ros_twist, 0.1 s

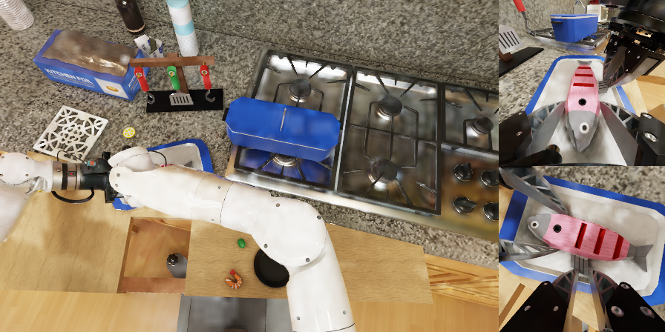R 440 203 22, 24 13 -96, 52 -85 1, 17. L 479 276 20, 24 -78 -57, -96 -29 0, 56. Camera 174 -56 849, 40 2 -92, 5 -100 0

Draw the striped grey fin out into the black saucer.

right_twist: {linear: {x: -0.045, y: 0.024, z: 0.080}, angular: {x: 0.05, y: 0.02, z: 0.04}}
right_gripper: {position: 0.015}
left_twist: {linear: {x: 0.004, y: 0.001, z: 0.000}, angular: {x: 0.00, y: 0.00, z: 0.00}}
left_gripper: {position: 0.051}
